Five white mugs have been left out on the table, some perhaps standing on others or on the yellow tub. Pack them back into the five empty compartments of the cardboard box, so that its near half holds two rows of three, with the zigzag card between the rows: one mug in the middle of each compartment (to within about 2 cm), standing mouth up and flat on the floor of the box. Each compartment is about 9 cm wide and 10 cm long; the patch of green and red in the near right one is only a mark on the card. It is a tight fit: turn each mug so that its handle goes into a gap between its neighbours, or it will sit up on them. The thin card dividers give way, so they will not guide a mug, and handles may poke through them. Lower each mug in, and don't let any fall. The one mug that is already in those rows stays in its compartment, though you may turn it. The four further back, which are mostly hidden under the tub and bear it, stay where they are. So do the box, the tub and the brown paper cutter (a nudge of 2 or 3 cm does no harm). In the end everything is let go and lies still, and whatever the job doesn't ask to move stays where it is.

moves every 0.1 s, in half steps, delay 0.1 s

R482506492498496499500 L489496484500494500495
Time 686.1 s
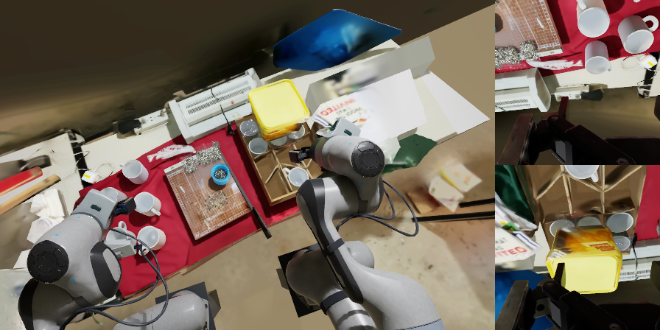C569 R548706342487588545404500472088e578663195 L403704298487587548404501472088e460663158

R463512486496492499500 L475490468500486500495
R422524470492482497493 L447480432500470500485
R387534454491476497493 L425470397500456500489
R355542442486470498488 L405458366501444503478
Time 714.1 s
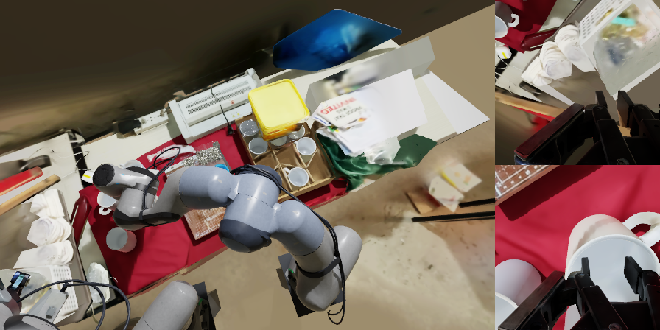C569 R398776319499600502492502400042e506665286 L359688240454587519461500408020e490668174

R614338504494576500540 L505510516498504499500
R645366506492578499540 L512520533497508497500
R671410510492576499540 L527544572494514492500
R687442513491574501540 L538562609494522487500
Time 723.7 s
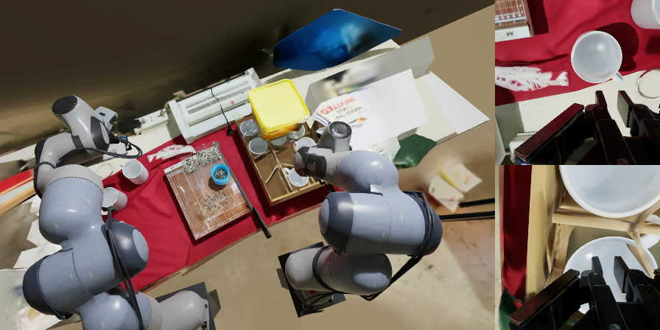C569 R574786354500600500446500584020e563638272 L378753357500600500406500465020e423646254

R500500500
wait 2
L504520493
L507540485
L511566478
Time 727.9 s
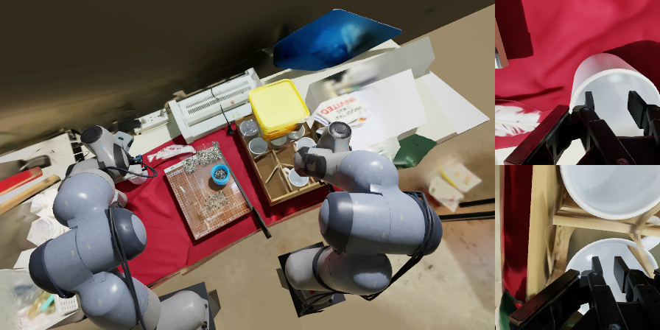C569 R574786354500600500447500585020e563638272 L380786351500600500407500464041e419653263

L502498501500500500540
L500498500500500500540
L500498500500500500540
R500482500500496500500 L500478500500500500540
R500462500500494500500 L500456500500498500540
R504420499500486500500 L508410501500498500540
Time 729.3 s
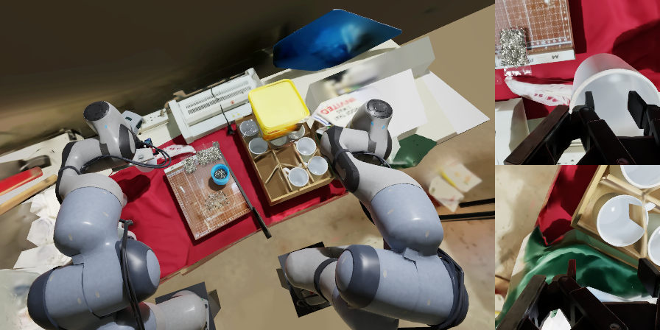C569 R592748351498600500419498559079e568636244 L407752353500600501407500464041e433641245

R628404483500456494509 L677494481497492501540
R603422488500464494500 L672494483497492501540
R581440491500472494500 L669492486499492502540
R550468495500484494500 L668488490499492502540
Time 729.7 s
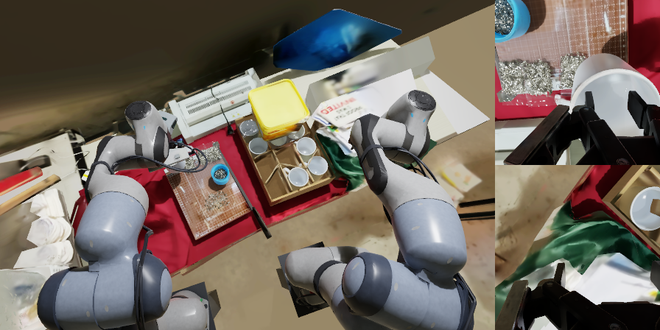C569 R608735349497600501409497542088e570637239 L436752352501600500407501462041e439640242

R530486497498492493500 L666488490501492503540
R518498497498496493500 L665486491501492503540
R514502496498498493500 L664486493501494503540
R513502498498498493500 L665486498501494504540
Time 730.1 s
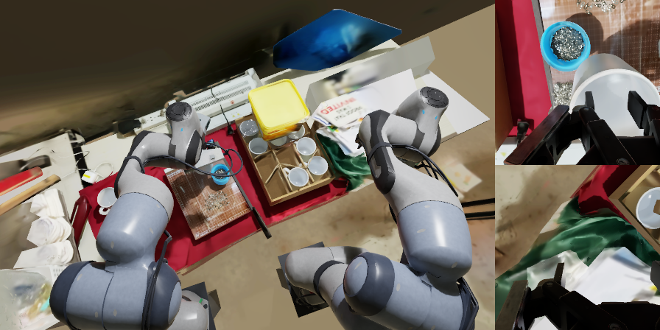C569 R610733349497600501408497539088e570637239 L463752350501600500408501461041e443639242

R513502498498498493500 L665486504501492504540
R511502499498498493500 L664488512501492504540
R506502500 L664494520498494506540
L664498533498494506540
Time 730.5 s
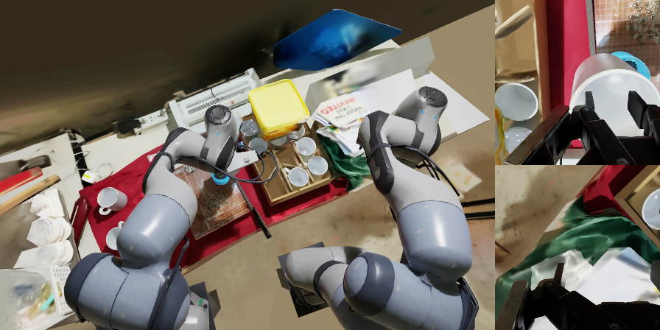C569 R612733348500600500407500538088e570637239 L490750347502600501409502459041e448641244

L665500544498494506540
R499502504 L666500559498494506540
R497502503 L665500569498492506540
R499502504 L664504584498492506540
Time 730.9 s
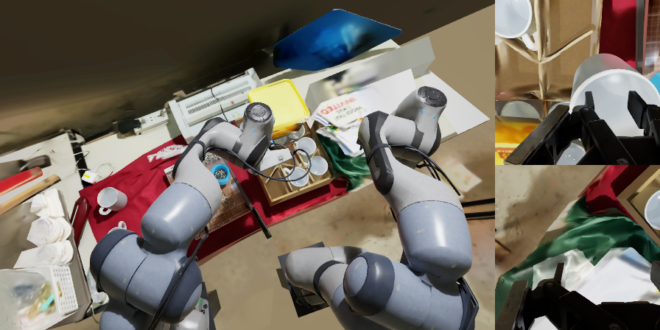C569 R612733348500600500407500537088e570637239 L516749350502600500409501459041e455646254

L663508594499492504540
L640526593499492504540
L617544587501492504540
L570558569501490504540
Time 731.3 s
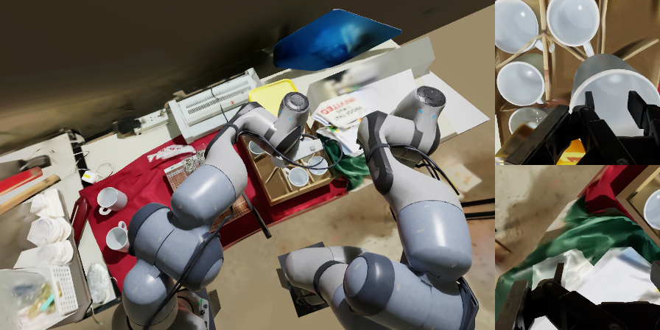C569 R611733348500600500407501538088e570637239 L539751358502600499409501459041e464658267

L535562554501490504540
L506542540503492505540
L493516534503492505540
L491496528504494506540
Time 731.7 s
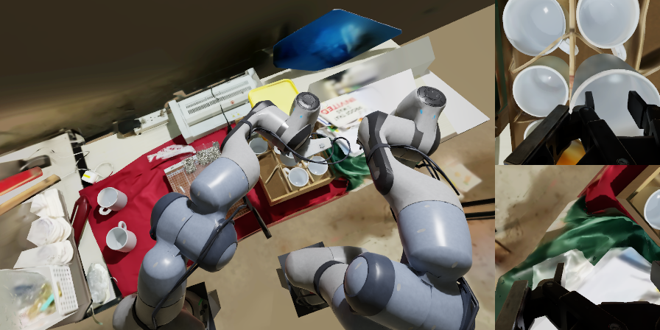C569 R611733348500600500408500538088e570637239 L545761362502600497410500457041e469666274

L492486525505494504540
L493488521504494506540
L490492518504494506540
L493496515503494505540
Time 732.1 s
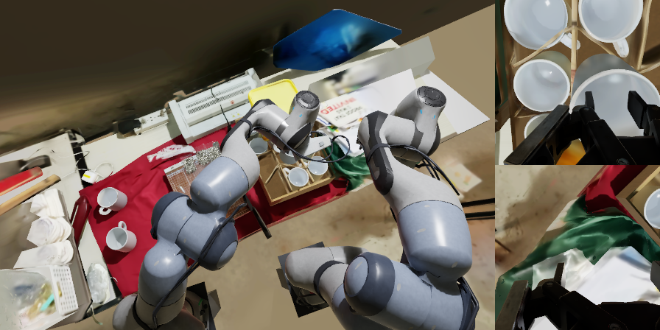C569 R612733348500600500408500538088e570637239 L544759364501600499410500456041e469667274

L497500509501496503540
L501504504499498502540
L504504501500500500540
L504504499500500500540
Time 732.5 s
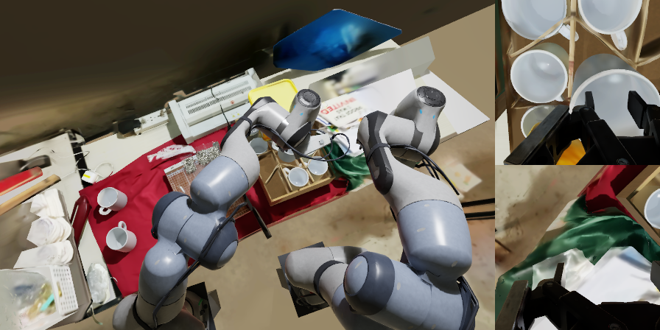C569 R612733348500600500408501538088e570637239 L543759365499600500411499455041e469668275

L503502499500500500540
L501498498500500500540
L500498500500500500540
L498496499500500500540
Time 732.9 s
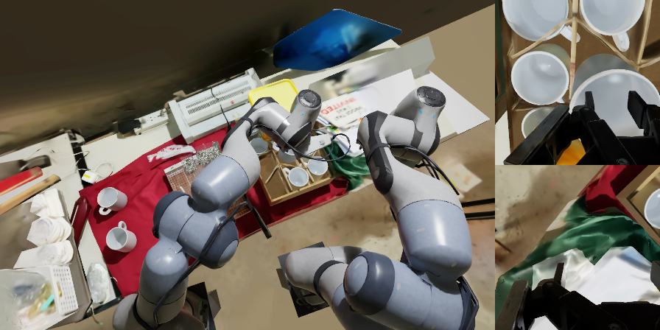C569 R612733348500600500408501538088e570637239 L544759366499600500411499455041e470668275

L498498499500500500540
L499498497500500500540
L499500497500500500540
L499504502500502500540
L501508504500502500540
L502512507500502500540
L502516507500502500540
L502520507501502498540
L502524507501502498540
L504524508501502498540
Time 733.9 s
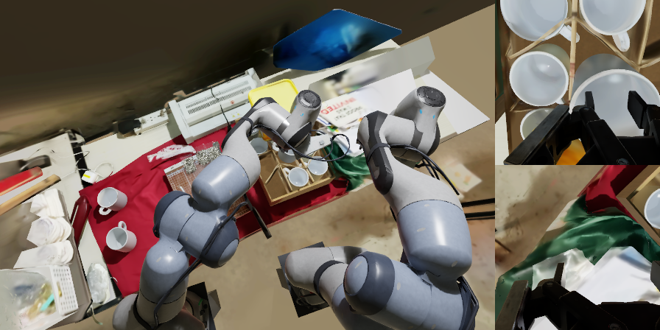C569 R612733348500600500408501538088e570637239 L544761365499600499411498455041e470669276

L503524509501502498540
L505526510503502497540
L504524512503502497540
L504524512503502497540
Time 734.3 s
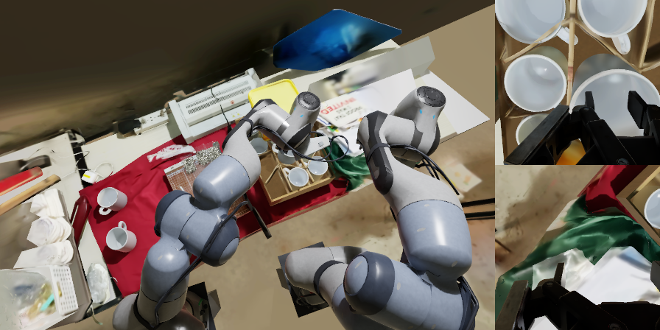C569 R612733348500600500408501538088e570637239 L544764365499600498411498455041e470670277

L503524509503502497540
L503524509505502497540
L503526509505500497540
L503526509505500497540
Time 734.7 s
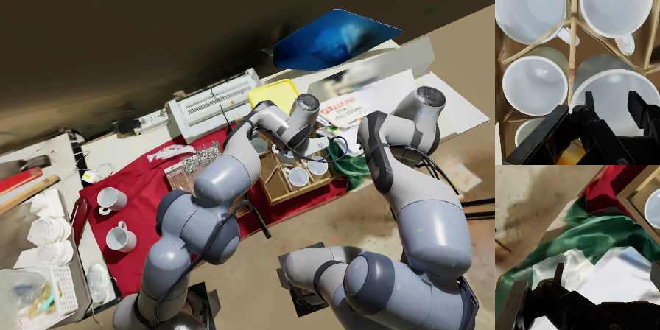C569 R612733348500600500408501538088e570637239 L544767365499600498411498455041e470671277

L502528507503500499540
L500528506503500499540
L500528506504500499540
L501522509505500497540
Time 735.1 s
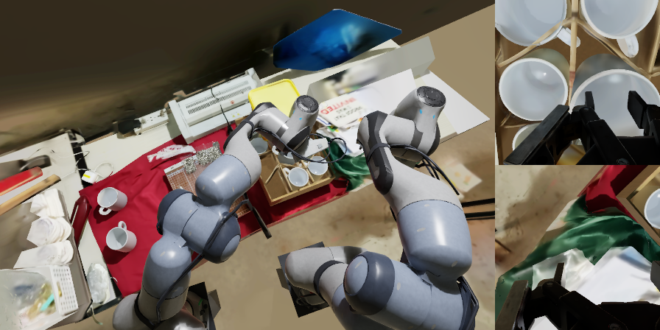C569 R612733348500600500408501538088e570637239 L544770365499600497411498455041e471672278

L502520507505500497540
L500522506504500499540
L501524504504500499540
L501526504504500499540
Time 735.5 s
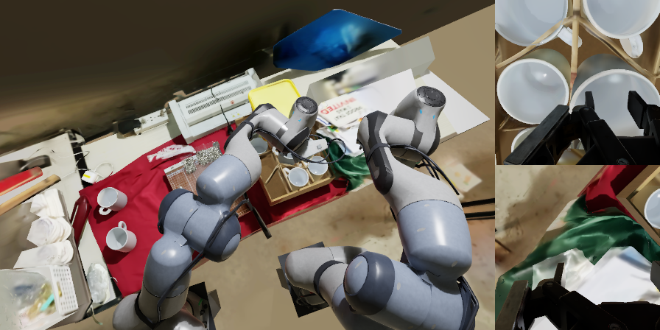C569 R612733348500600500408501538088e570637239 L544772366499600498411498455041e471674279

L501528504504500499540
L501528504504500499540
L501528504504500499540
L501528504505500497540
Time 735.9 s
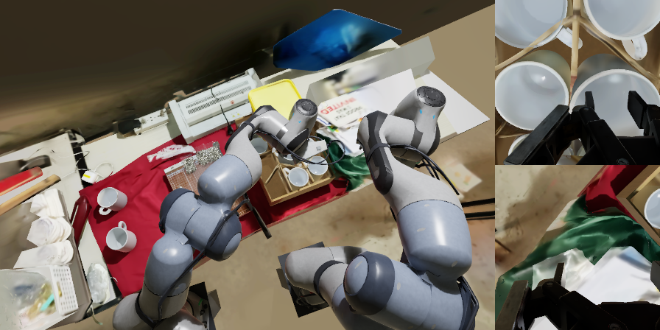C569 R612733348500600500408501538088e570637239 L545775365499600497411498455041e471675279

L501522504505500497540
L499522504504500499540
L497522503504500499540
L496524505504500499540
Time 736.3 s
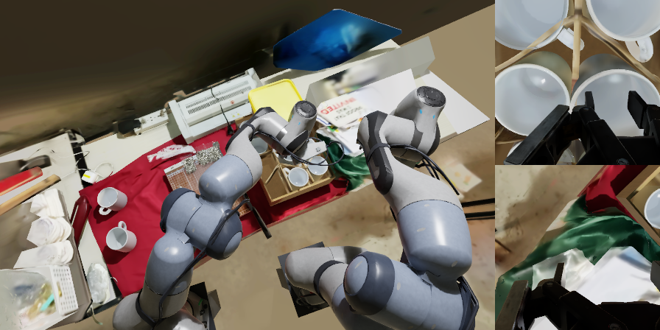C569 R612733348500600500408501538088e570637239 L545778365499600497411498455041e472676280

L498528506504500499540
L499530504504500499540
L499530504504500499540
L499528504506500500540
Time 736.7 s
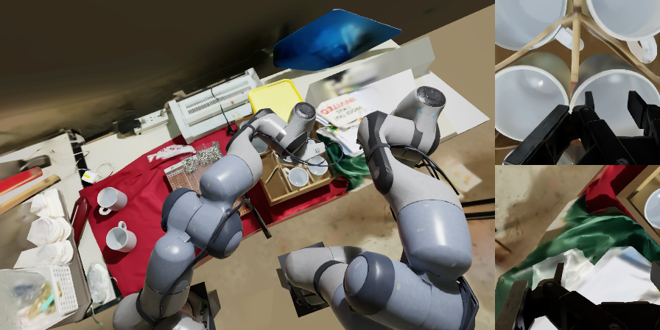C569 R612733348500600500408501538088e570637239 L545781366499600497411498455041e472677280

L499526504506500500540
L497526503504500499540
L497526503504500499540
L497524503504500499540
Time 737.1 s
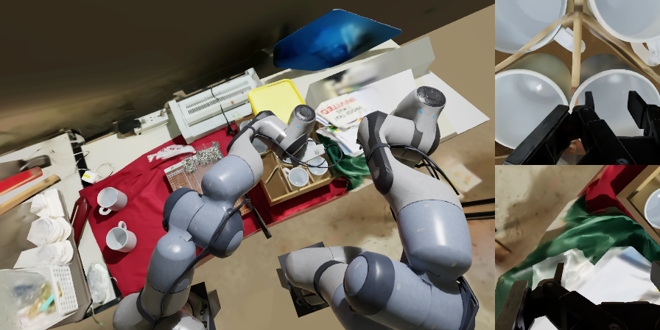C569 R612733348500600500408501538088e570637239 L545783366499600498411498455041e472678281

L497518503505500497540
L497514503505500497540
L497512503504500499478
L496512501504500499478
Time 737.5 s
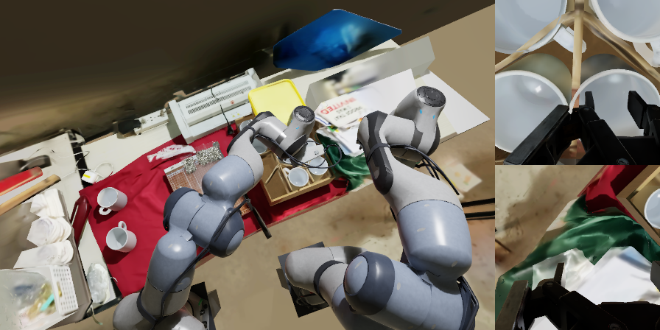C569 R612733348500600500408501538088e570637239 L545784366499600498411498455041e472678281

L496512501504500499478
L496512501
L496510501
L492508497502500501489
